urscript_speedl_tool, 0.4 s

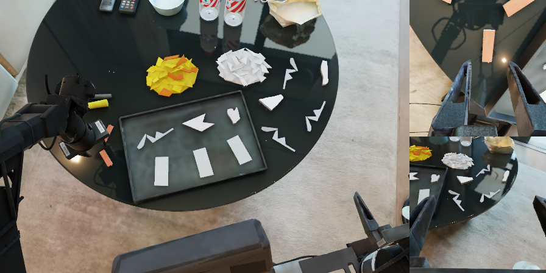R 322 560 109, -26 21 94, 95 -9 29, 100. L -269 751 247, 1 100 3, 83 -2 56, 36. Camera 819, 0 94 35, 100 0 0

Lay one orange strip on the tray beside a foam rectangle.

speedl(in_tool([0.000, 0.000, 0.000, 0.00, 0.00, 0.00]), a=5) # right
rq_move(0) # right
speedl(in_tool([0.000, 0.006, 0.027, 0.02, -0.04, 0.00]), a=5) # left
rq_move(165) # left
